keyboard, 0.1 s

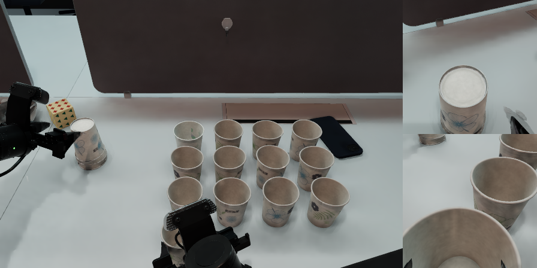R -31 516 320, -42 43 80, 89 1 46, 66. L -294 447 533, 41 43 80, 90 -5 -43, 82. Camera 583, 0 65 76, 100 0 0

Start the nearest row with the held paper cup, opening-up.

R> x10 L> d1
